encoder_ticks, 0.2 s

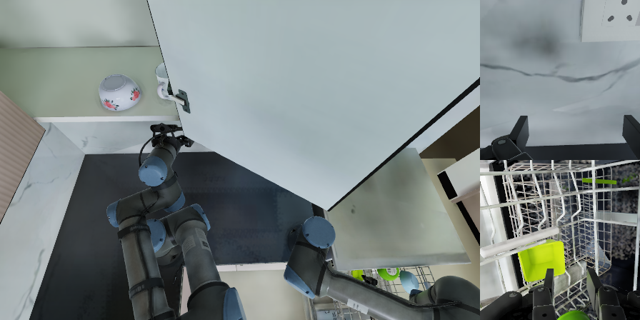R joints -209 -160 -93 -215 233 -30, -143 -633 -239, 65 -7 -75, 75 -7 66, 33. L joints -66 -36 -150 -28 68 14, 374 221 317, 86 -2 -52, -3 -100 0, 88. Camera -196 -12 1069, 50 -1 -86, -3 -100 0
-324,225,994,-404,4698,1707,33,1302,1633,345,1731,2825,2203,88

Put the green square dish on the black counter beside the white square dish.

-310,177,1029,-395,4685,1686,34,1302,1633,345,1731,2825,2203,88
